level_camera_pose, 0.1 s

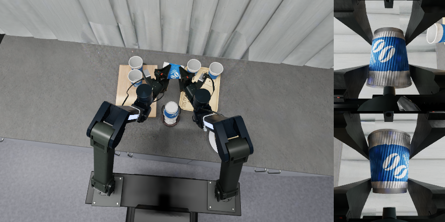R 69 747 446, -45 1 90, 0 -100 1, 60. L 19 748 453, 56 0 83, 0 100 -1, 72. Camera 1002, 1 94 33, 100 -1 0
R517687362455501590500400501060 L505687363556500583500600499072

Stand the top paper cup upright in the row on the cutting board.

R517687362455501590500400501084 L505687363556500583500600499069
